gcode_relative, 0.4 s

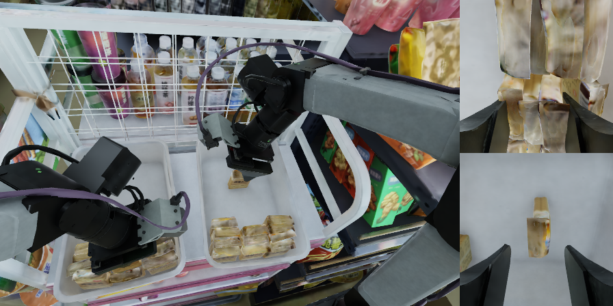R 327 -187 107, 5 37 -93, 99 -11 0, 52. L 221 76 59, -6 -36 -93, -100 4 4, 44. Camera 61 -2 566, 54 -28 -80, -28 -95 15

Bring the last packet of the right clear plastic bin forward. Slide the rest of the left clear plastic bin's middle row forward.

T1 G91 G1 X11.0 Y1.1 Z-19.2 A0.6 B-1.2 C-0.8 S52.5
T2 G91 G1 X2.6 Y-1.2 Z-3.6 A0.0 B0.4 C0.0 S30.7
